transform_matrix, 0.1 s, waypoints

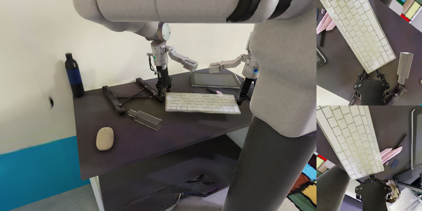R 224 -74 49, 15 -4 -99, 70 -70 13, 0. L 393 176 59, -10 -12 -99, -57 82 -4, 40. Camera -260 491 472, 77 -33 -55, -39 -92 0
right matrix: 0.696 0.703 0.145 0.224 0.714 -0.699 -0.042 -0.074 0.072 0.133 -0.989 0.049; gripper: 0.000
left matrix: -0.817 -0.568 -0.098 0.393 -0.557 0.822 -0.120 0.176 0.149 -0.044 -0.988 0.059; gripper: 0.040

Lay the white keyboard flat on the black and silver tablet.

right matrix: 0.674 0.718 0.174 0.294 0.732 -0.681 -0.027 -0.110 0.099 0.146 -0.984 0.059
left matrix: -0.748 -0.660 -0.075 0.416 -0.647 0.749 -0.139 0.146 0.148 -0.055 -0.987 0.066; gripper: 0.038
